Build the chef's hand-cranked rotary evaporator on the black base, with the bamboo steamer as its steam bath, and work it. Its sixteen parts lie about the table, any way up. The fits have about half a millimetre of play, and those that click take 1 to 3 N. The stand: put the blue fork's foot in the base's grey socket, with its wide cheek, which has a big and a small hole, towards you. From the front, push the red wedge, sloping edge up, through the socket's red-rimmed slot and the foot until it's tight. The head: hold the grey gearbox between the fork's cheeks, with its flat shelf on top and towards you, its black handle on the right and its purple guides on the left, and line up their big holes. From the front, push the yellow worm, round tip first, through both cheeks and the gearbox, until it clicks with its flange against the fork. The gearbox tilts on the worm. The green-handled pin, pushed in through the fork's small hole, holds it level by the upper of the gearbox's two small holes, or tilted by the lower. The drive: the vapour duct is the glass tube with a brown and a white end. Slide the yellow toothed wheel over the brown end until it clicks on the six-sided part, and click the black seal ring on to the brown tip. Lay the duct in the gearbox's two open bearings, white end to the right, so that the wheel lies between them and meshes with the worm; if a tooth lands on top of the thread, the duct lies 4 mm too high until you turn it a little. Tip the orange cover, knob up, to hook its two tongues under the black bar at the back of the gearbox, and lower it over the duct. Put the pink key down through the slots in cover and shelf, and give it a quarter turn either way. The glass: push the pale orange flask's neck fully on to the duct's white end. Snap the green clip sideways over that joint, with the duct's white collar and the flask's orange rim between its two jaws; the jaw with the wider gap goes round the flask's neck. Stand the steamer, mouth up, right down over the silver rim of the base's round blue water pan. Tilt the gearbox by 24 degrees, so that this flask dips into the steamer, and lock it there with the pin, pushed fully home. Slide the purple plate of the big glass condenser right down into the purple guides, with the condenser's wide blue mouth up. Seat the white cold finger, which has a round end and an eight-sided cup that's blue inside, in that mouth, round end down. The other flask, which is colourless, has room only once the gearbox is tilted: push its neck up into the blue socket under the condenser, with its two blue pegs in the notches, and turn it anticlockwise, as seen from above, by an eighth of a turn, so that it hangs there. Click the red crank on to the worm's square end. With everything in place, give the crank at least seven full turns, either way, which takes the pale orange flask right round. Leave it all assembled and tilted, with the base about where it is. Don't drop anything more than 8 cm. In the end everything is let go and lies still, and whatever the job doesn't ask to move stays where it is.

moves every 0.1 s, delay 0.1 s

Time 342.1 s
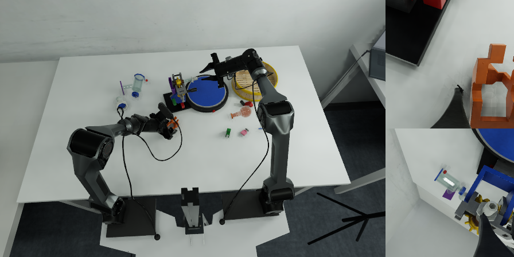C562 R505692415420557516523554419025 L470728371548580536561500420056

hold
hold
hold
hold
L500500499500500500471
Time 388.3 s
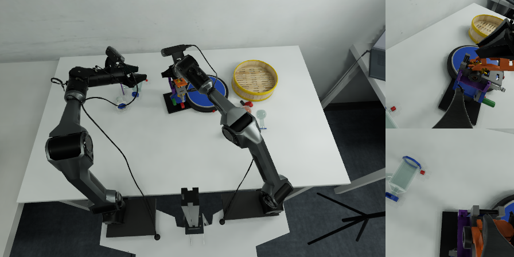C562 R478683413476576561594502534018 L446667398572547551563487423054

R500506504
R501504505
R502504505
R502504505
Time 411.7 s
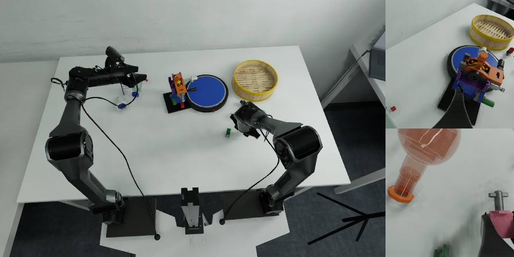C562 R553726363520596518571499429021 L446667398572547551563487423054

R498494501
R498494501
R499495501
R499497500
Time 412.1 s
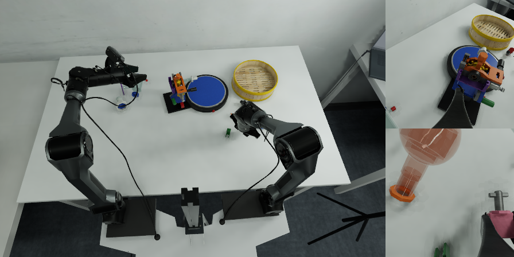C562 R553725363520596518570499429021 L446667398572547551563487423054

hold
hold
hold
R498497500500495499490
R497494499500491498490
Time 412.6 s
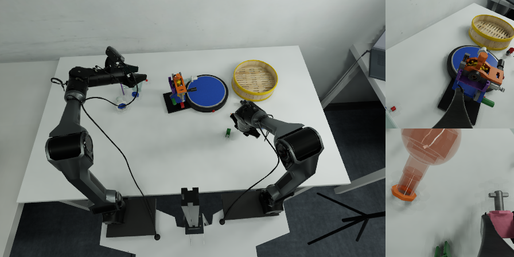C562 R552724363519596519571500429021 L446667398572547551563487423054

R496489499500485495490
R496485499501480493490
R496482499501477492490
R496481499502475491490
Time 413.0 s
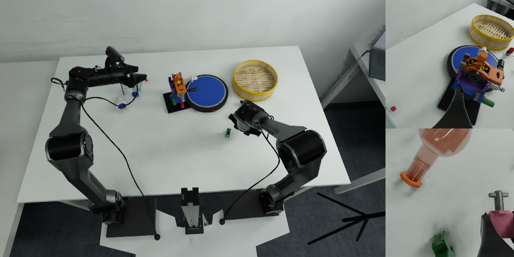C562 R551720362520596522580497440021 L446667398572547551563487423054

R497482498501475490490
R497482498501475489490
R498483497501475489490
R498482497501476489490
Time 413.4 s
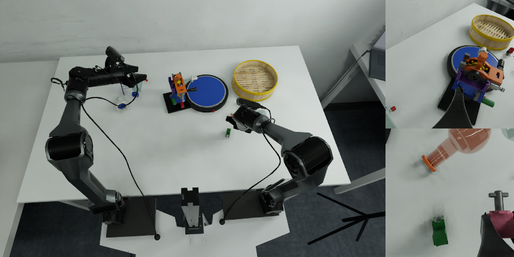C562 R550714362521593530593491464022 L446667398572547551563487423054

R499482497501476488490
R499483496501476488490
R499482497501476488490
R499482497501476487490
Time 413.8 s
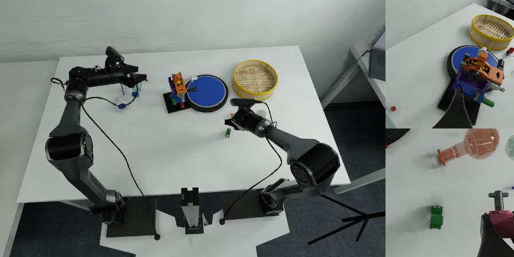C562 R548706361522590538598480491022 L446667398572547551563487423054

R500482496502476487490
R500482496502477486490
R500482496502477486490
R500482496502477486490
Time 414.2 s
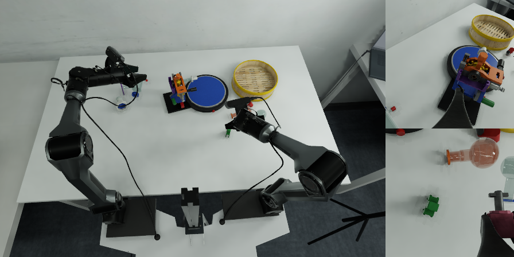C562 R547700360522586546593467515022 L446667398572547551563487423054

R500481496502477486490
R501481496503478485490
R501480496503478484490
R501480496503478484490
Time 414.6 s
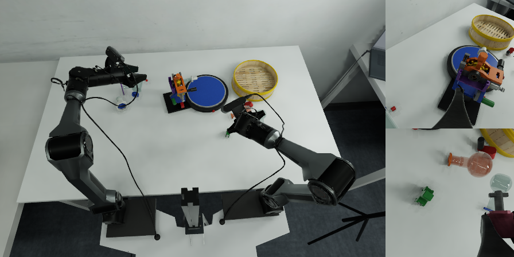C562 R547694359522582554584456533022 L446667398572547551563487423054

R501480497503479484490
R501480498503479484490
R496483503503479484490
R491485508502478484490
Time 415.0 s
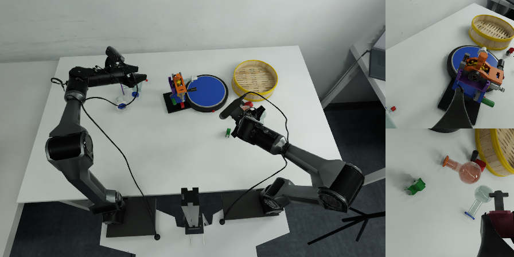C562 R547686357520576562563441551022 L446667398572547551563487423054

R484488515502478485490
R480489519501478486490
R484494516501484490490
R482496516501485490490
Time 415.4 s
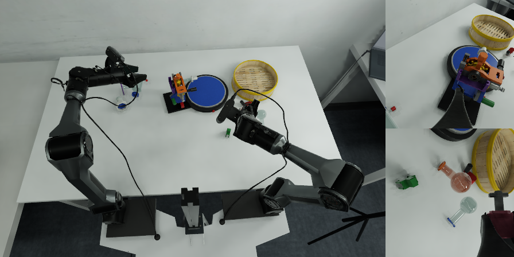C562 R543682361518573567542433562022 L446667398572547551563487423054

R482497516501486491490
R481497516501486491490
R485499512501489494490
R487499511501490494490
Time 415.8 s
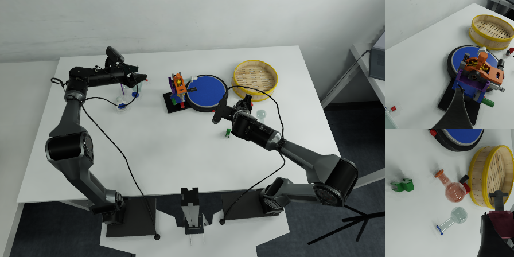C562 R540681364515571569528430566022 L446667398572547551563487423054

R488499510501491495490
R487499511501491495490
R487499510501491495490
R487499510502491495490
